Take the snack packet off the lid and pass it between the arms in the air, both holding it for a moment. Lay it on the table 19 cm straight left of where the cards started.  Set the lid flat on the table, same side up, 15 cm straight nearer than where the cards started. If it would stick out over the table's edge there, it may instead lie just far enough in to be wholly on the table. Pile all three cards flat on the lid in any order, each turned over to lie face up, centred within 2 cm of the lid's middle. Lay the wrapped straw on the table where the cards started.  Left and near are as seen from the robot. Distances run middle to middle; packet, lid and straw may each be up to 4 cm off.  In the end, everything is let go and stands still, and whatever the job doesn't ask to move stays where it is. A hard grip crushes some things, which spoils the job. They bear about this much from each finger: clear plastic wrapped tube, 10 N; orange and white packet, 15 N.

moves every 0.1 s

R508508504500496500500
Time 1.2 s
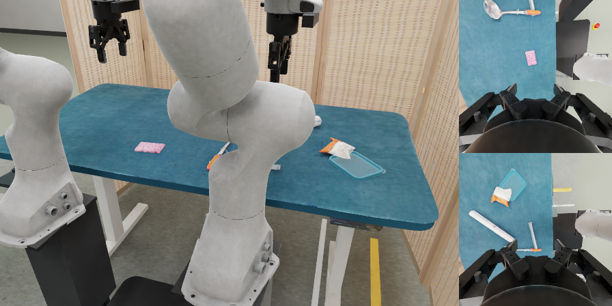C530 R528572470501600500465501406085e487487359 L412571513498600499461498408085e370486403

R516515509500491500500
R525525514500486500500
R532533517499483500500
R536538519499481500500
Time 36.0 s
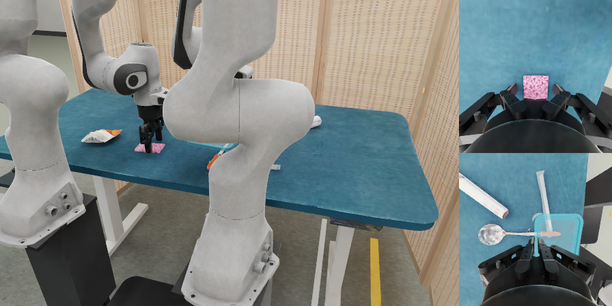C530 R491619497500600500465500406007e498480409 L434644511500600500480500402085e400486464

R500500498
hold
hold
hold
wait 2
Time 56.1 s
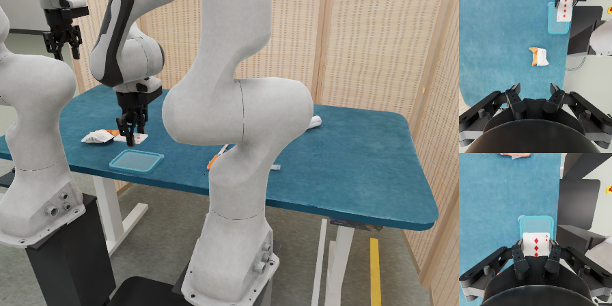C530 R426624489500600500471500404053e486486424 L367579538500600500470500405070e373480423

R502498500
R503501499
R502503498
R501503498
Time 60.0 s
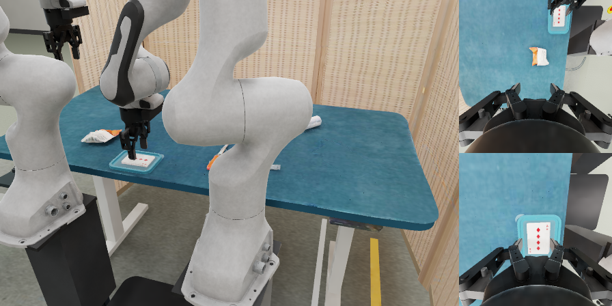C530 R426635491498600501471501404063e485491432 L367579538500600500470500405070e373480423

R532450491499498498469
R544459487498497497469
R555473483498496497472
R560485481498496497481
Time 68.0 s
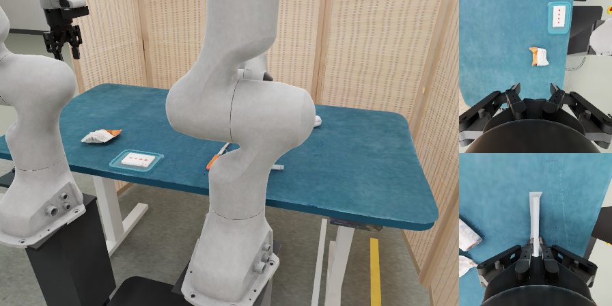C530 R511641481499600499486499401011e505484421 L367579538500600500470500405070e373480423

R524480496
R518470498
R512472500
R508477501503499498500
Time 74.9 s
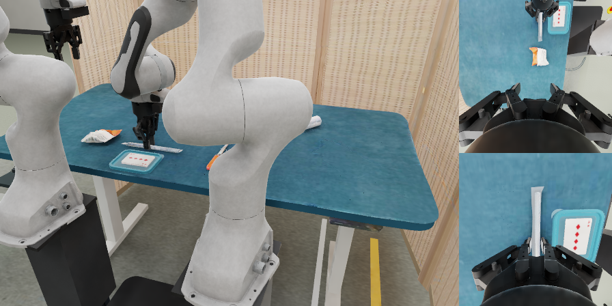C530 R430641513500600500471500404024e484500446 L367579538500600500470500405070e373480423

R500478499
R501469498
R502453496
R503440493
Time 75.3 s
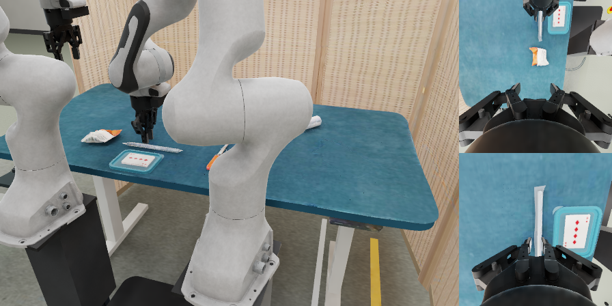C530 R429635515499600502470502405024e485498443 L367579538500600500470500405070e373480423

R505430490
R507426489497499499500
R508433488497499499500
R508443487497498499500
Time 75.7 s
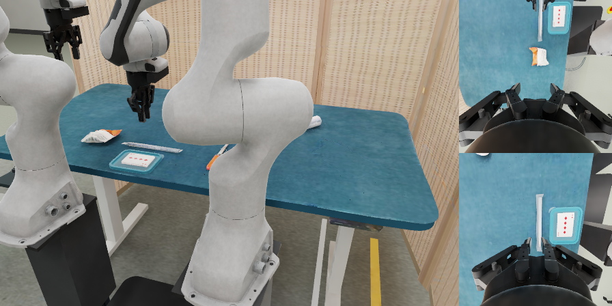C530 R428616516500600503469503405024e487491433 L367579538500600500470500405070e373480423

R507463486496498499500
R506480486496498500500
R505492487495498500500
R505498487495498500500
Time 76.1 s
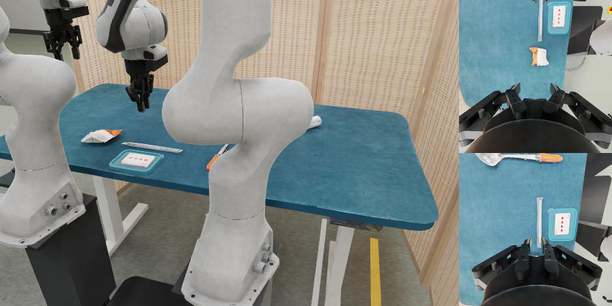C530 R429609516500600504469504405024e488488428 L367579538500600500470500405070e373480423

R505498487495498500500
R504498487495498500500
R504498490496499500500
R503497493
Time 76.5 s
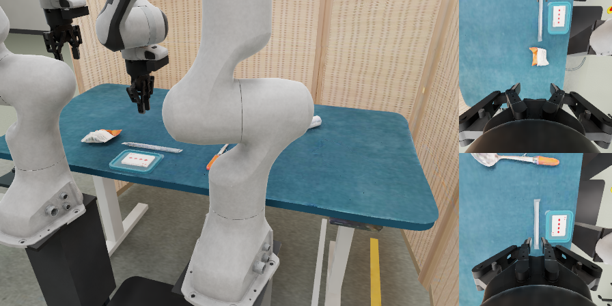C530 R429609513500600500470500404024e488488428 L367579538500600500470500405070e373480423

R503497496
R502497497
R501498498
hold
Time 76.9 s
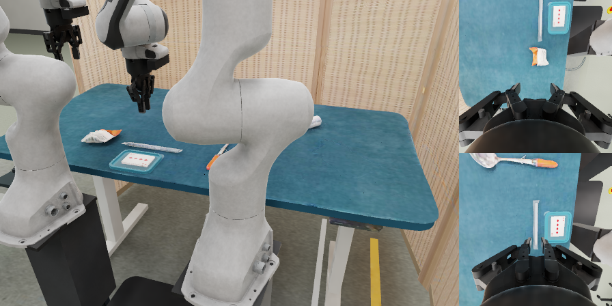C530 R430608512500600499471500404024e488487427 L367579538500600500470500405070e373480423

hold
hold
hold
hold
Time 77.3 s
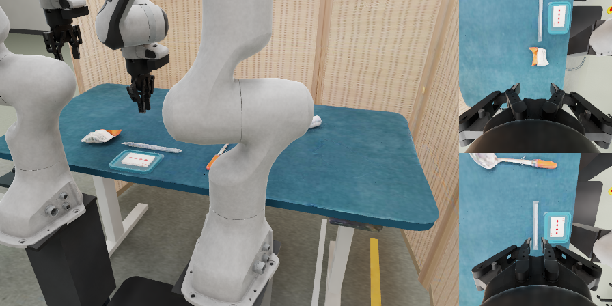C530 R430608512500600499471500404024e488487427 L367579538500600500470500405070e373480423

hold
hold
hold
hold
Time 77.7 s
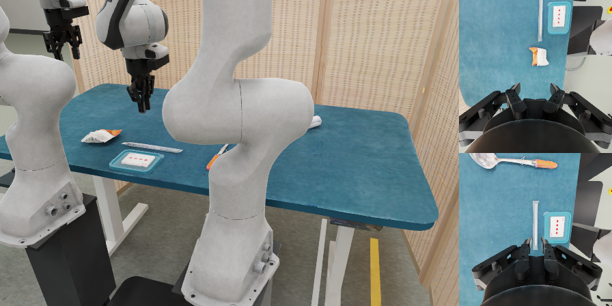C530 R430608512500600499471500404024e488487427 L367579538500600500470500405070e373480423

hold
hold
hold
hold
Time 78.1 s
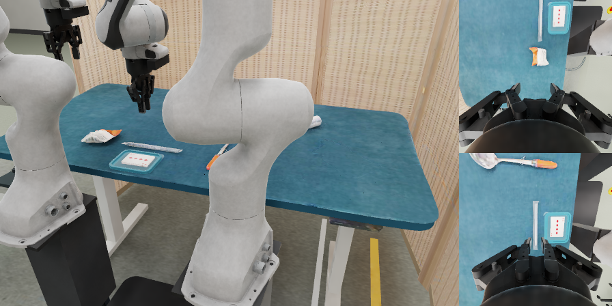C530 R430608512500600499471500404024e488487427 L367579538500600500470500405070e373480423

done
